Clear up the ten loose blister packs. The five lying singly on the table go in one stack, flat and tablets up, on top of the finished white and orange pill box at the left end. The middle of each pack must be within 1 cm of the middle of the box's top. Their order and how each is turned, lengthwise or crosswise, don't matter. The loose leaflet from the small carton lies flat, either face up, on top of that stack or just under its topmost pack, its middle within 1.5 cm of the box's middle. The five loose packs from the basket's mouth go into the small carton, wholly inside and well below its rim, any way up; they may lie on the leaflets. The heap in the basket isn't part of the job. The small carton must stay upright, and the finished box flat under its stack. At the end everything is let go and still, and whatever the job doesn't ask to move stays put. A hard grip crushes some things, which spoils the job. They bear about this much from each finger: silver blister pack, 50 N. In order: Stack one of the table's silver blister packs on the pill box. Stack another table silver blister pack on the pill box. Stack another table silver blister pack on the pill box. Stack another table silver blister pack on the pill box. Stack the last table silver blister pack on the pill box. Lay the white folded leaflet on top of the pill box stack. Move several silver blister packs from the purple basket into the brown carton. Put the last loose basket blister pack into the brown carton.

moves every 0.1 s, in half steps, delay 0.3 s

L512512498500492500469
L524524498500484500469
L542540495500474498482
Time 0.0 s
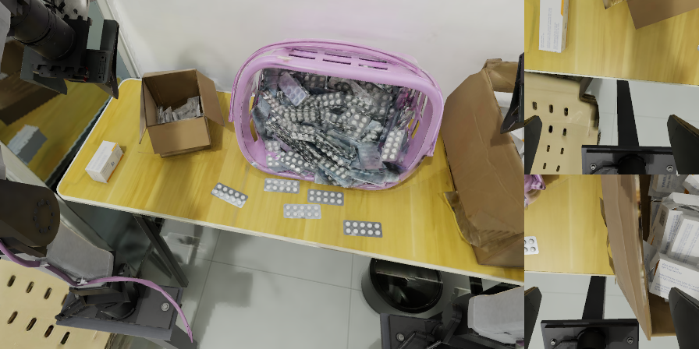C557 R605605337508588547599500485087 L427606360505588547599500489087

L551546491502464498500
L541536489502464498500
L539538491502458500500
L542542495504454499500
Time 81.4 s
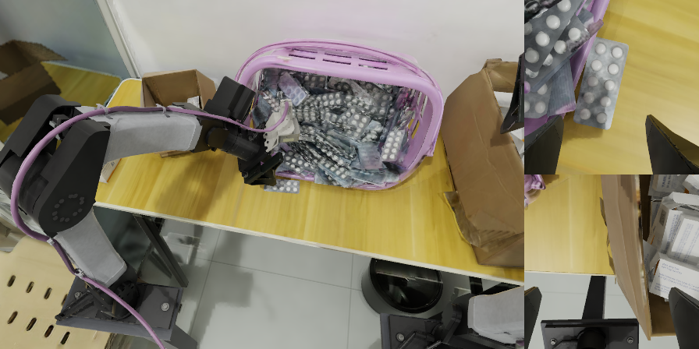C557 R605605337507588547599500485087 L508666356574568506511496401057

L515518495
L513518496
L511520494
L509524492
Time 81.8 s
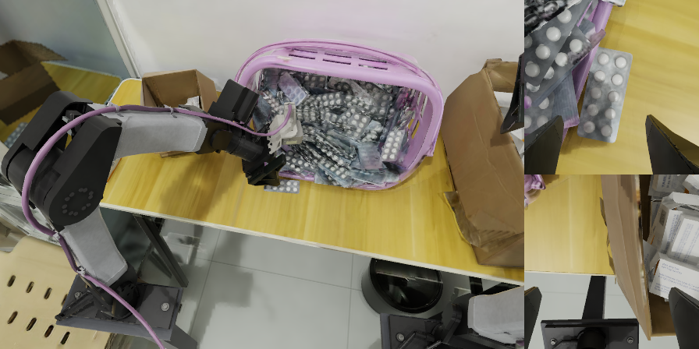C557 R605605337507588547599500485087 L509667357575566506510498401057

L506522489
L506518487
L506512489
L507510491
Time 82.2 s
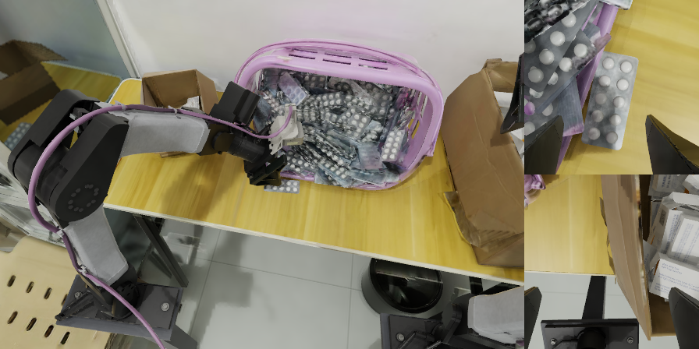C557 R605605337507588547599500485087 L510669358575566506510499400057

L506510489
L506510489
L507510491
L507510491
L509510490
L507510491
L506510489
L509510490
L507510491
L507510491
L507510491
L507510491
L507510491
L507508491
L505504491
L503502495
L501502496
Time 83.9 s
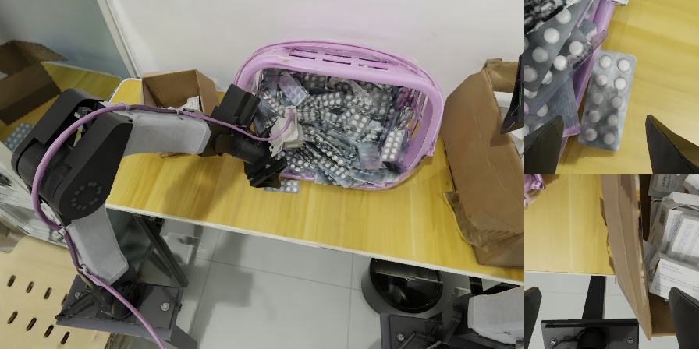C557 R605605337507588547599500485087 L510670357575566505509498400057

L504500497
L502502498
L504500497
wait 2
L502506498
L500512500500498500500
L498518498498496502500
L497520496
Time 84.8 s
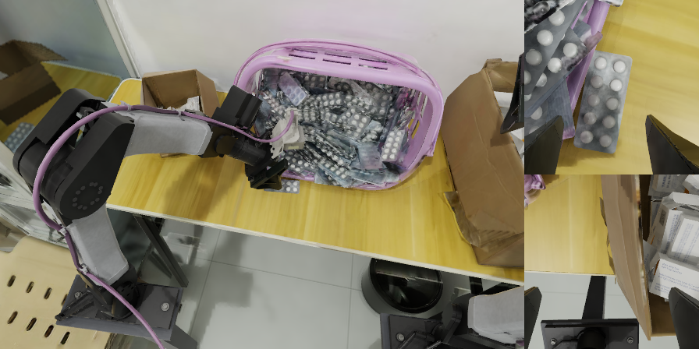C557 R605605337507588547599500485087 L511670357575566505508498400057

L498520498498494502500
L496518501498494502500
L494522499498494502500
L494522501498492502500
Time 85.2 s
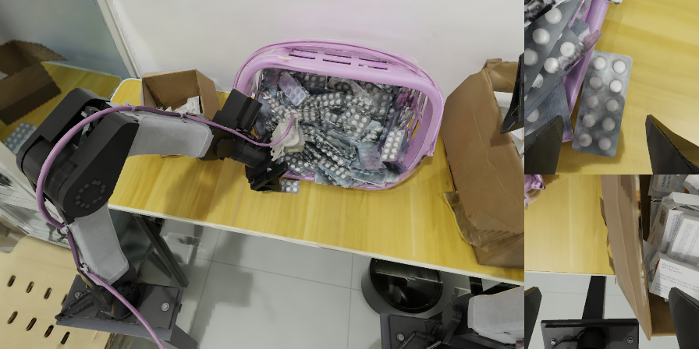C557 R605605337507588547599500485087 L511672357576565505508499400057

L494522501497492505500
L494522501497492505500
L496520503499494504500
L496520503498494502500
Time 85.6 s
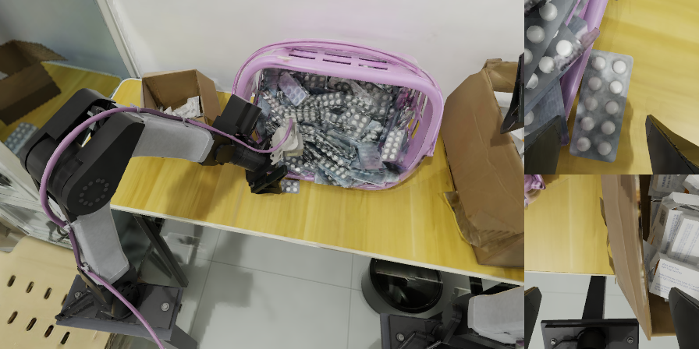C557 R605605337507588547599500485087 L511675356576565506508499400057

L496520503498494502500
L494522501497494505500
L494520501497494505500
L496520503498494502500
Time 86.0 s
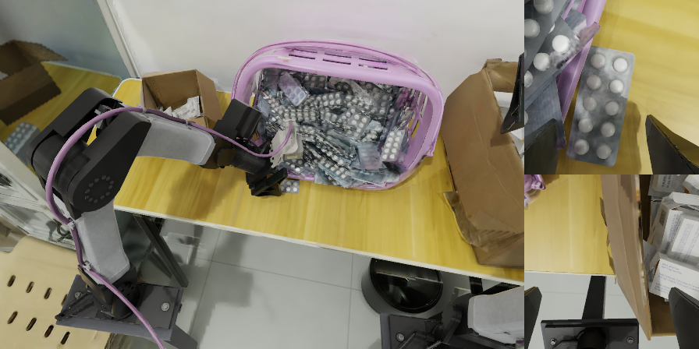C557 R605605337507588547599500485087 L511678357576565506509499400057

L496520503498494502500
L494522501497494505500
L500500500500500500500
hold
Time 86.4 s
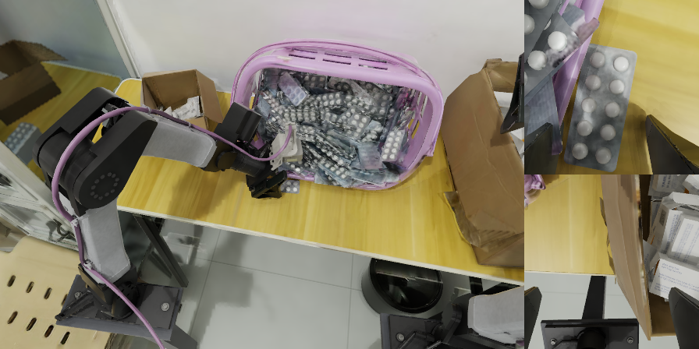C557 R605605337507588547599500485087 L511679357576564506509499400057

hold
hold
L500502500500500500473
L500500500500500500473
L500502500500500500484
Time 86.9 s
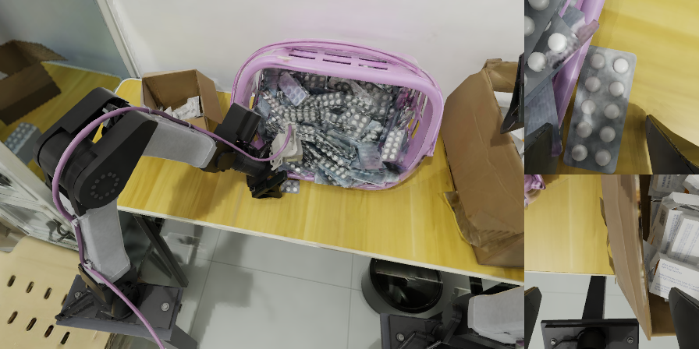C557 R605605337507588547599500485087 L511679357576564506509499400057

L500502500500500500492
L500502500500500500492
L500502500500500500492
L498480490
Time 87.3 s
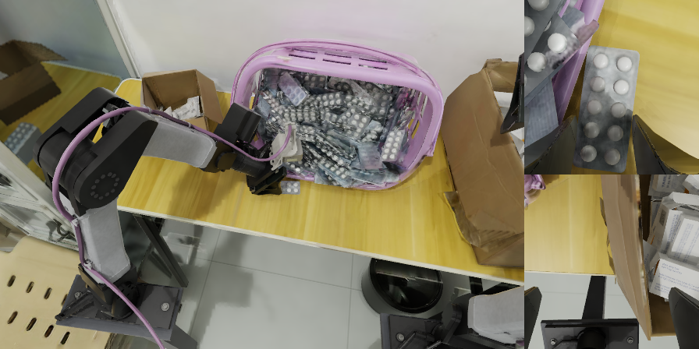C557 R605605337507588547599500485087 L511679357576564506509499400038

L496460478
L474428468500492500490
L454396467504482497490
L437404486506470497490
L423434501506462497490
L412470505500458500490
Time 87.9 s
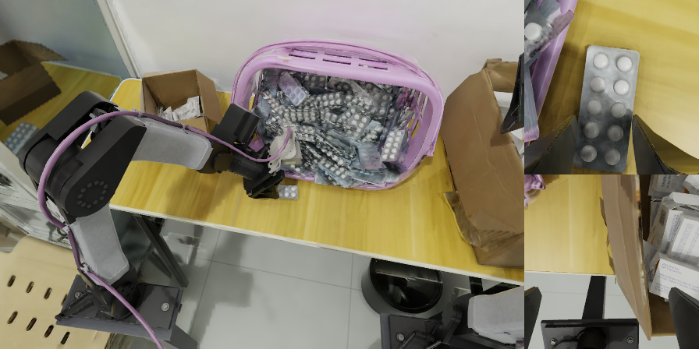C557 R605605337507588547599500485087 L507673351575566505509497400038

L400484506496454503490
L402478508498454502490
L406472509500454500490
L406474509500454500490
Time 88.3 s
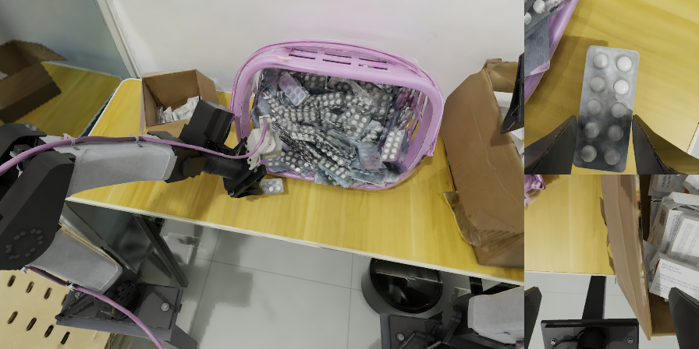C557 R605605337507588547599500485087 L496666348575564518524499403038

L404476508500454500490
L404478506500456500490
L403478504500456500490
L405478504500458500490
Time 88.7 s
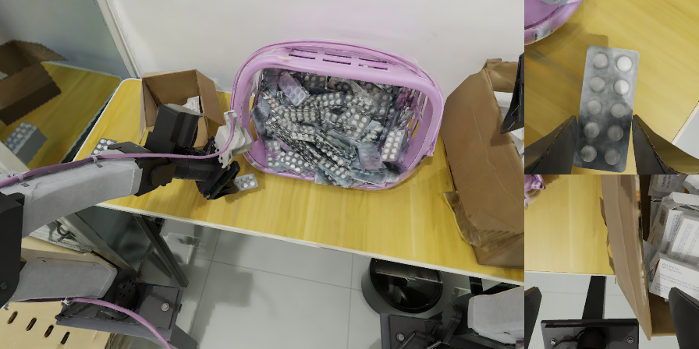C557 R605605337507588547599500485087 L481662348569564533544499410038

L407480503500458500490
L407480503500458500490
L405482502500458500490
L407482501500460500490
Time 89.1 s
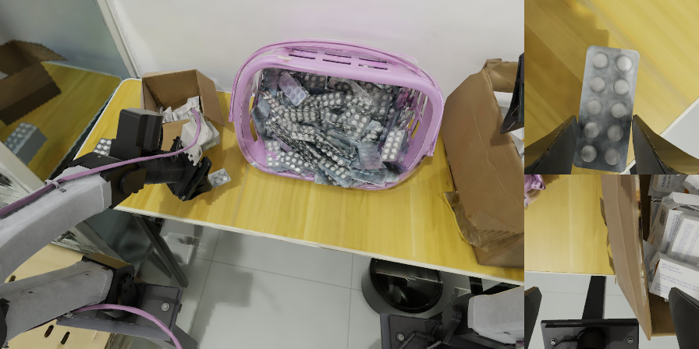C557 R605605337507588547599500485087 L467659348561564547561499421038

L409482503500462500490
L412480505502464500490
L414476508504468501490
L417470516506468501490
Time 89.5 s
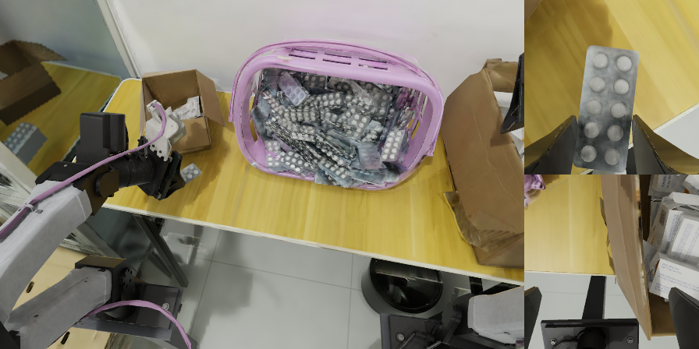C557 R605605337507588547599500485087 L451657348549565558578498437038

L417464524506468501490
L417456528509468503490
L417456536509470503490
L418460542506470501490
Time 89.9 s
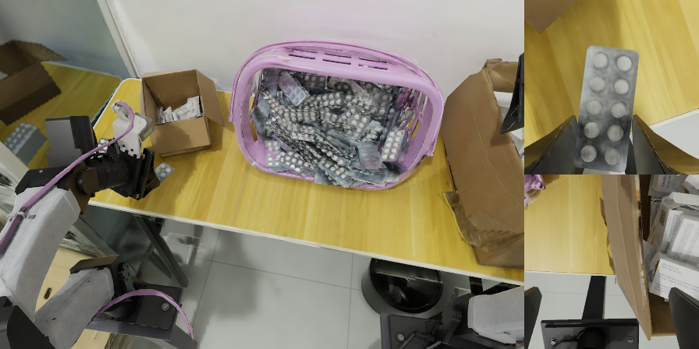C557 R605605337507588547599500485087 L437657350536566566589497454038

L417460548506468501490
L439462538509476503490
L442462544507476503490
L434460554507470503490
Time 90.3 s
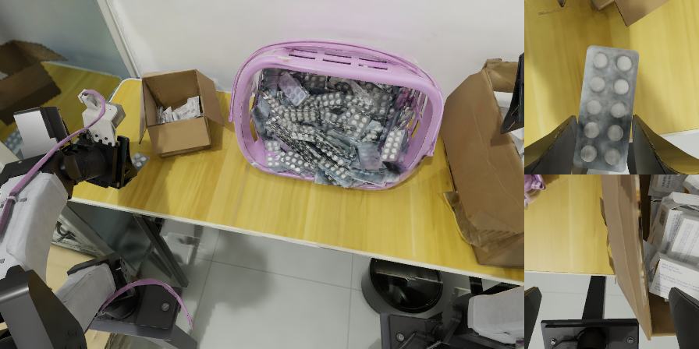C557 R605605337507588547599500485087 L425654355525566571595497469038

L422458566507464505490
L420478556505466503490
L423488549504470501490
L442488532502478502490
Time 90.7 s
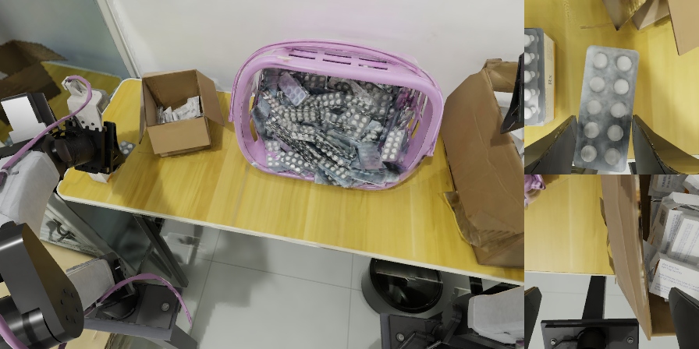C557 R605605337507588547599500485087 L417653363518566573598497478038

L451496522502484502490
L451496522507488505490
L451500520507490503490
L462504512505492503490
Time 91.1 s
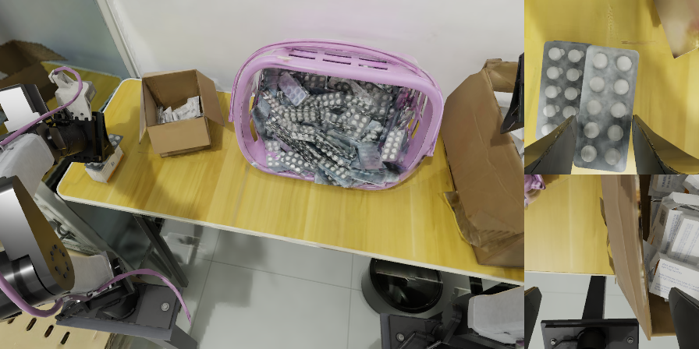C557 R605605337507588547599500485087 L410656368512566574599497487038

L471504511505496503490
L477504508
L482504501
L486508498
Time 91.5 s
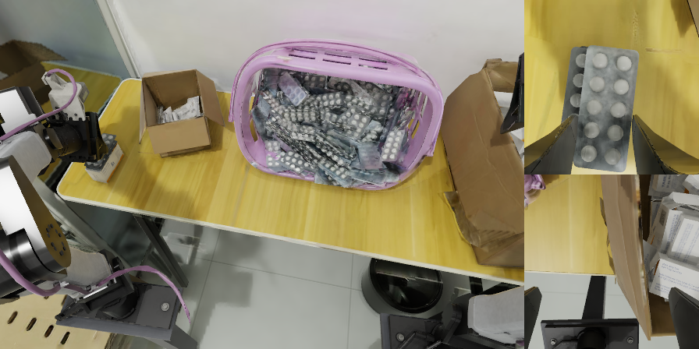C557 R605605337507588547599500485087 L405658371509565575599498490038

L488510498
L488514498
L487514496
L489508496
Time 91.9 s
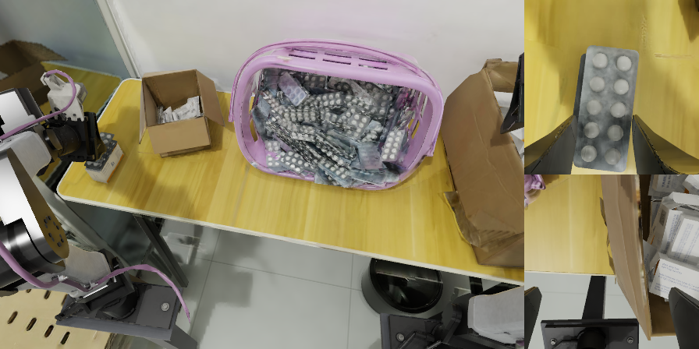C557 R605605337507588547599500485087 L403660372509564576599499490038

L489502496
L489498496
L489496498
L489496498
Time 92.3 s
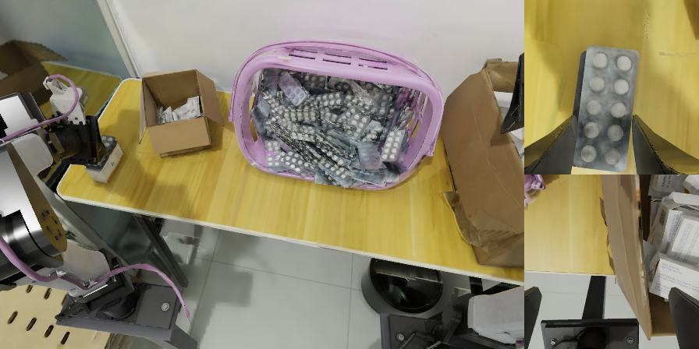C557 R605605337507588547599500485087 L403662371509565576599498490038

L489496498
L489496498
L489496498
L489496498
L491496497
L493496497
L494496499
L494496499
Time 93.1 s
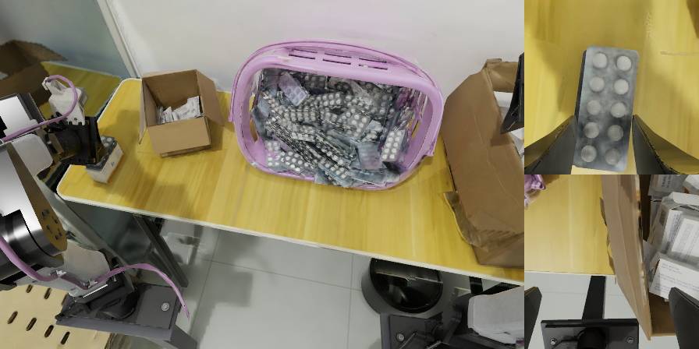C557 R605605337507588547599500485087 L402662371508565576600498490038

L494496499
L494496499
L494496499
L494496499
L496496499
L498496500
L498496500
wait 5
L500496500500500500514
L500496500500500500513
L500496500500500500510
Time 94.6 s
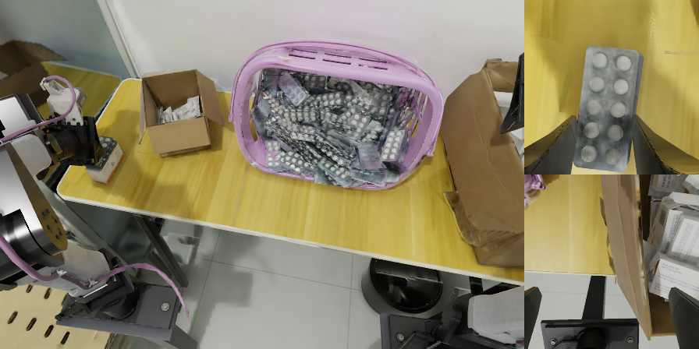C557 R605605337507588547599500485087 L402662371508565576600498491038

hold
hold
hold
L505458507505500503500
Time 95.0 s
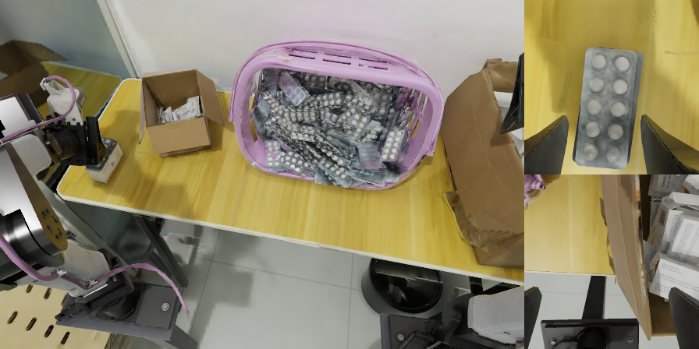C557 R605605337507588547599500485087 L402662371508565576600498491050

L512422514509500505500
L523396514513500508500
L536392508513500506500
L556416497503514508500
L566434495497526509500
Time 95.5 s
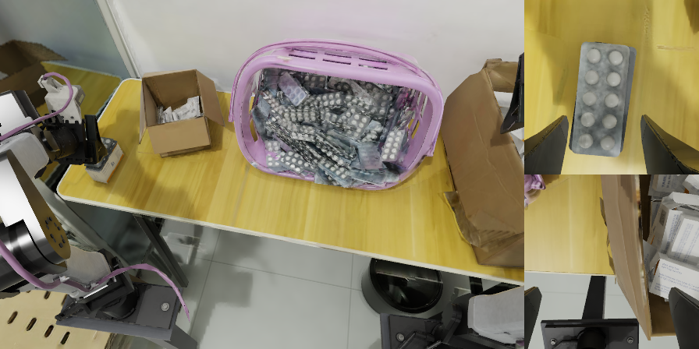C557 R605605337507588547599500485087 L403657370508565576600499491050

L561452504496538515500
L554462509499544518500
L554468517499550518500
L557474523497552517500
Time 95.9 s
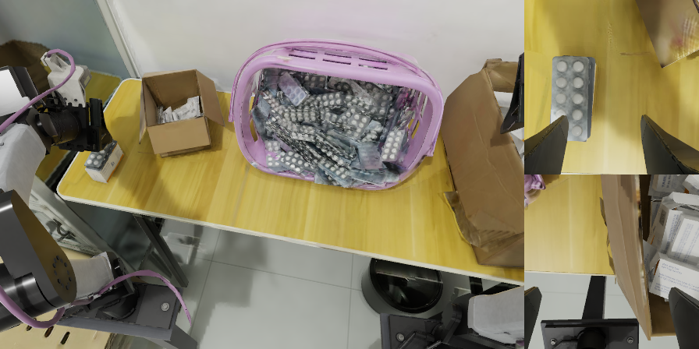C557 R605605337507588547599500485087 L414644368515566574598501479050

L560478531497554517500
L560480535497554517500
L561478540497556517500
L560478545497556517500
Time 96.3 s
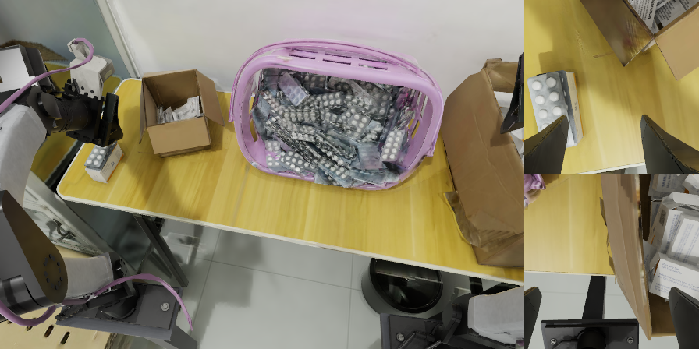C557 R605605337507588547599500485087 L422641369528571565589506455050

L561480553497554517500
L564482556499554516500
L565482564498554514500
L566484566496554515500
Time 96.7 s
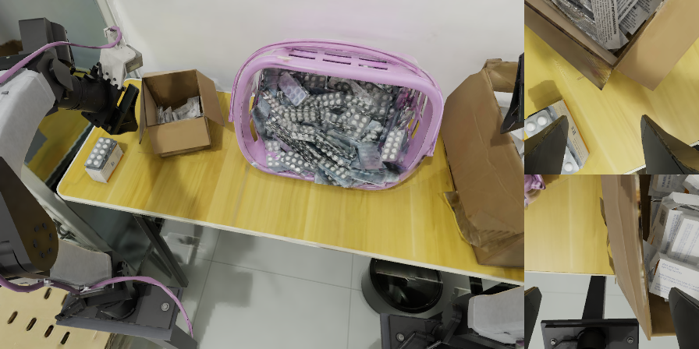C557 R605605337507588547599500485087 L431638374539576551573509432050

L565486574496552515500
L565488576498552514500
L549492561502540510500
L547498561500538510500
